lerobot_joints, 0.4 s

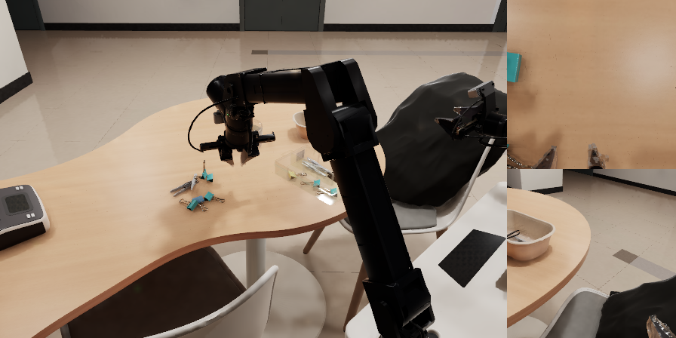R joints 7 2 0 -3 12 -2, 248 -315 132, 99 -9 -13, -8 -99 6, 88. L joints -9 124 107 -50 9 19, 505 211 80, 34 -21 -92, -47 -88 3, 19. Camera -119 709 565, 63 -56 -53, -66 -75 0
{"right_j1.pos": 6.8, "right_j2.pos": 2.3, "right_j3.pos": 0.4, "right_j4.pos": -3.0, "right_j5.pos": 11.5, "right_j6.pos": -2.2, "right_grip.pos": 100, "left_j1.pos": -8.7, "left_j2.pos": 123.7, "left_j3.pos": 107.1, "left_j4.pos": -50.1, "left_j5.pos": 9.0, "left_j6.pos": 18.8, "left_grip.pos": 22}

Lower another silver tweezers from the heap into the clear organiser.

{"right_j1.pos": 6.8, "right_j2.pos": 2.3, "right_j3.pos": 0.4, "right_j4.pos": -3.0, "right_j5.pos": 11.5, "right_j6.pos": -2.2, "right_grip.pos": 100, "left_j1.pos": -1.6, "left_j2.pos": 127.5, "left_j3.pos": 112.2, "left_j4.pos": -50.1, "left_j5.pos": 12.0, "left_j6.pos": 34.5, "left_grip.pos": 23}
